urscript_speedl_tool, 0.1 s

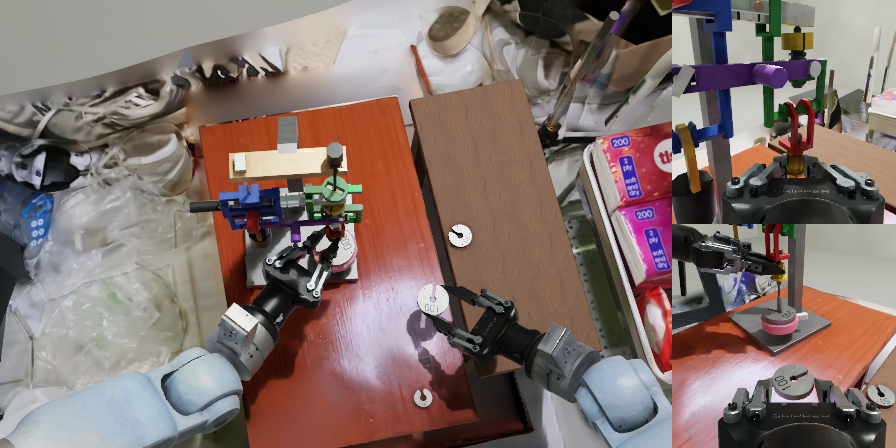R 146 1284 282, -70 50 51, 60 0 80, 46. L -2 1213 368, 56 26 78, 81 0 -58, 18. Camera 1352, 0 95 30, 100 0 0

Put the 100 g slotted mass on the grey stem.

speedl(in_tool([0.075, -0.048, 0.083, 0.48, 0.01, -0.26]), a=5) # right
rq_move(255) # right
speedl(in_tool([0.000, 0.000, 0.000, 0.00, 0.00, 0.00]), a=5) # left
rq_move(255) # left
